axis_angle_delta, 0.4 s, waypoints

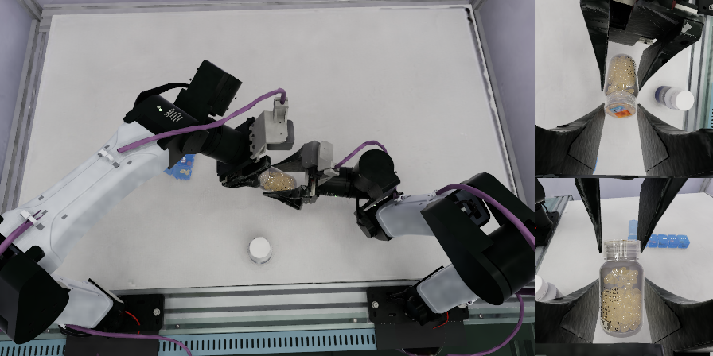R 239 -14 103, 13 99 -1, 99 -13 -1, 48. L 245 10 145, -10 -70 -71, -99 -2 16, 40. Camera 30 1 795, 30 -1 -95, -3 -100 0

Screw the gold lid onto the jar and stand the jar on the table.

right position: -0.1 0.0 -0.1; rotation: -0.67 0.74 0.06 0.4; gripper: 3.0
left position: -0.2 0.6 0.7; rotation: 0.67 -0.61 -0.42 1.6; gripper: 2.8
